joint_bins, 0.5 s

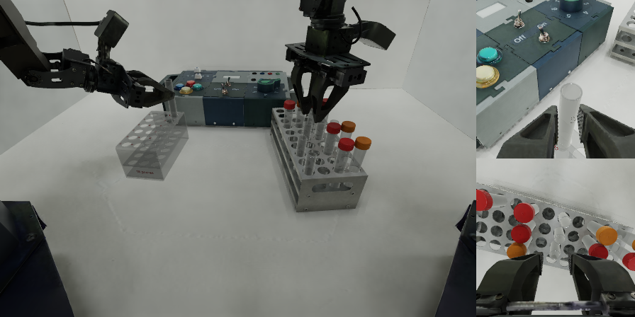R joints 34 7 32 -2 52 106, 268 -112 126, -1 0 -100, -94 -34 1, 29. L joints 3 17 52 67 -56 -20, 363 162 125, 54 -74 -41, -81 -59 0, 14. Camera -117 8 313, 80 2 -60, 1 -100 -2

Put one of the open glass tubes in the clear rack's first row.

128 135 131 127 117 129 13 128 154 125 114 118 153 99
